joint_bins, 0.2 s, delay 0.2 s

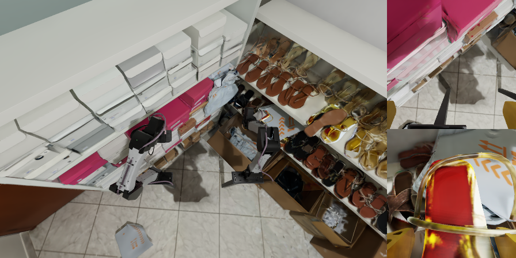R joints -1 110 57 4 48 41, 424 -439 236, 43 -74 -51, -87 -49 -1, 70. L joints -25 65 92 -91 -12 -22, 200 253 480, 48 2 -88, 0 -100 -2, 94. Camera -121 64 1276, 41 0 -91, -1 -100 0

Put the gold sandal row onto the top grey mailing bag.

126 144 138 133 127 126 79 128 128 128 128 128 128 255
